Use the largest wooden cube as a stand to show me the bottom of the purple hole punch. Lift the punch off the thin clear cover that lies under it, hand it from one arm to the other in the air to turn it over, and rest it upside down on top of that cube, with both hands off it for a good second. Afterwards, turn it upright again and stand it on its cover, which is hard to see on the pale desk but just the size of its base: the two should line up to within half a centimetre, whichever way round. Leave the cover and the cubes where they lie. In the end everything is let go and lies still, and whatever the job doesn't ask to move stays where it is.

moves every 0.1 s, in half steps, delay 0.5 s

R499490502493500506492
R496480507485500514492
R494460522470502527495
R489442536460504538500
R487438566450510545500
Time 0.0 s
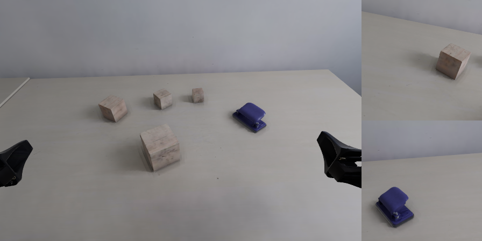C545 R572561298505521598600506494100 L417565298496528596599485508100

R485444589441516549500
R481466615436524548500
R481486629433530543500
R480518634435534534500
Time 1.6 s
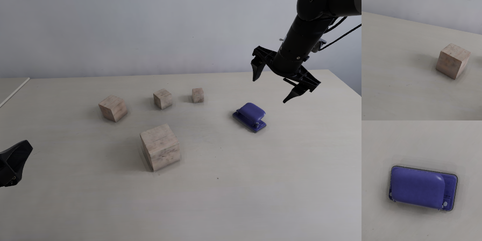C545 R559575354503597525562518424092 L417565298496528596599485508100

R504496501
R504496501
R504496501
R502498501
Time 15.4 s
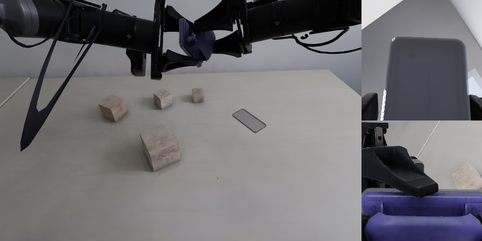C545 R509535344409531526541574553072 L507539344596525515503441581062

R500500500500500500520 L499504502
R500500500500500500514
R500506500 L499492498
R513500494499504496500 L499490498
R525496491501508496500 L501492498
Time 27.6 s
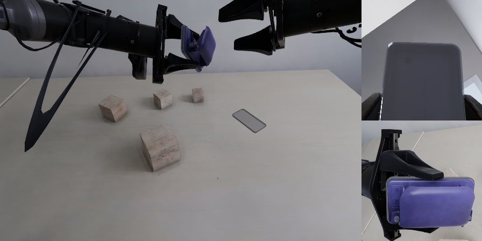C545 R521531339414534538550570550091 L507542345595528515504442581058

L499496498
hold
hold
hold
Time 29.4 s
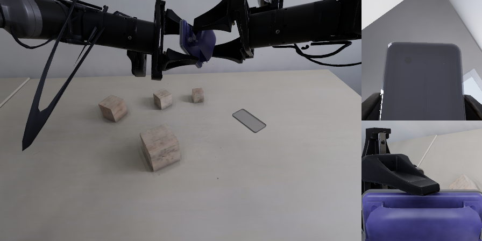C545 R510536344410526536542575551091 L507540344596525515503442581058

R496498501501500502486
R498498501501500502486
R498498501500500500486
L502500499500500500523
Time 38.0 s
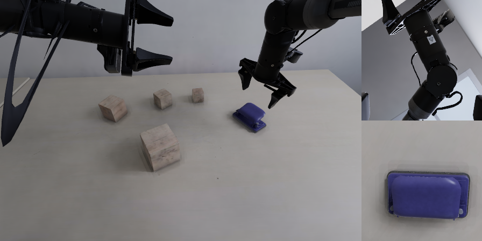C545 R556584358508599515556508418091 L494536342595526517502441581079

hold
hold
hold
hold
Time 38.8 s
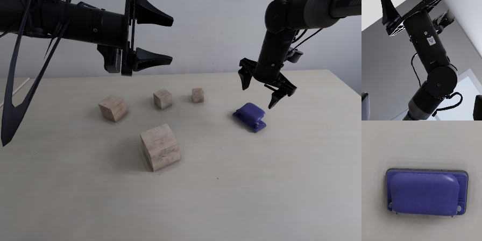C545 R555583357507599515556508418091 L494536342595526517502441581079

hold
hold
hold
hold
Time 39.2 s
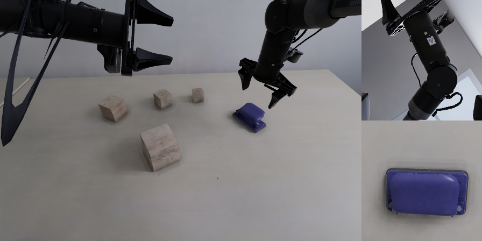C545 R555583357507599515556508418091 L494536342595526517502441581079

done
